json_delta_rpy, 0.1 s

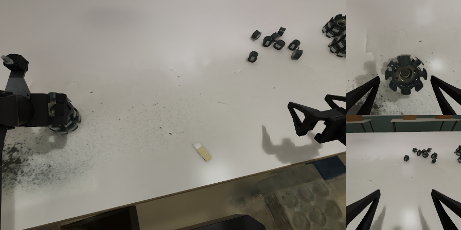R 441 -226 112, 93 1 -38, 0 -100 0, 99. L 571 399 89, 53 -3 -85, -16 -99 -6, 99. Camera 292 147 460, 47 -11 -88, -21 -98 1

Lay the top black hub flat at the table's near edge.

{"left": {"position": {"x": 0.8, "y": -0.3, "z": -2.1}}}
